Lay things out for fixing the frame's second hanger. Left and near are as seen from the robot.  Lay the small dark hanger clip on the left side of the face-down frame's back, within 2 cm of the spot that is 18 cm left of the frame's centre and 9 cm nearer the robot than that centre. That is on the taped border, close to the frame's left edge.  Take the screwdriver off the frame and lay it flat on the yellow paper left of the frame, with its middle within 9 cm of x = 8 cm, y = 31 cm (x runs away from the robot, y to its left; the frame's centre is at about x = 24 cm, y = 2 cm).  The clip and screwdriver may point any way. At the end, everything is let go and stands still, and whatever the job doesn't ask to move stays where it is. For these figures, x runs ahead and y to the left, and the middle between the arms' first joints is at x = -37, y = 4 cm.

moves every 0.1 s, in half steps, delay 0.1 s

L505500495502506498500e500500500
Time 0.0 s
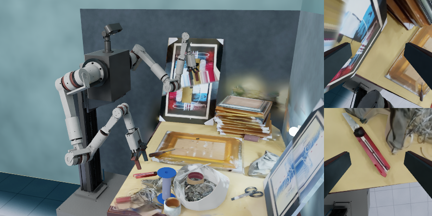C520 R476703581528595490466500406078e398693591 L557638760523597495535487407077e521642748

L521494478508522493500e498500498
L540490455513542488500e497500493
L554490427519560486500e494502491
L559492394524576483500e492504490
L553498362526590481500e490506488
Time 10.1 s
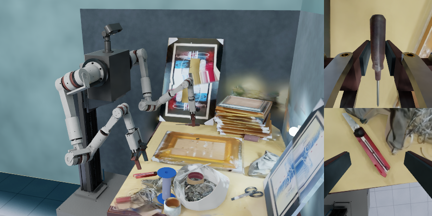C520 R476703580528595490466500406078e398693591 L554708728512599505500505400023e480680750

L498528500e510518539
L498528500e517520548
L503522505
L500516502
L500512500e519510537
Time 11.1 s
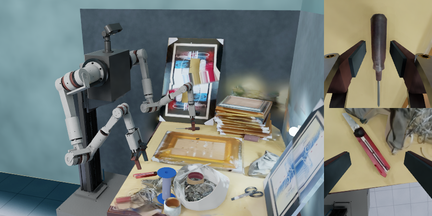C520 R476703580528595490466500406078e398693591 L554715729512599505501504400039e483685761

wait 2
L498488500
L496476499
L498472498e532494521
L498470498e539494529
L502472502
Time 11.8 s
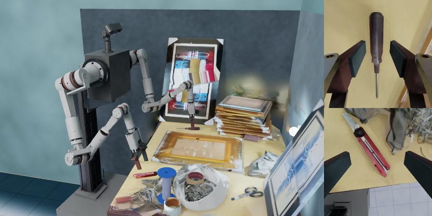C520 R476703580528595490466500406078e398693591 L553711728511599504501504400039e486684762

L498472500
L498474498e526492512
L500488498e523494517
hold
hold
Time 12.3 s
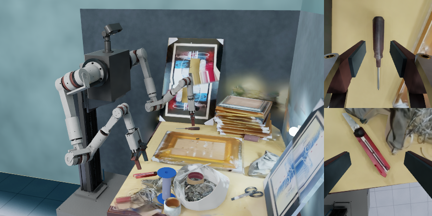C520 R476703580528595490466500406078e398693591 L553706728511599505501504400039e492682764

hold
L504500489e506494493
L514500454497494504500e516480473
L522498415496486507500e527460448
L524494386496484507500e532446433
L519490369494482509500e532436427
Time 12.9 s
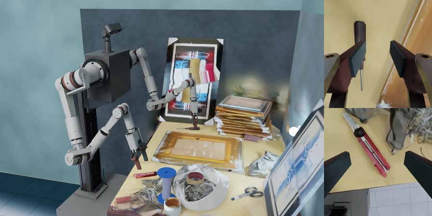C520 R476703580528595490466500406078e398693591 L556706716508600503508503400039e496677758

L508488371494482509500e530430426
L502486384496484509500e524432435
L496488411498488508500e517442448
L495492446499492504500e509462467
L498496479e503486486
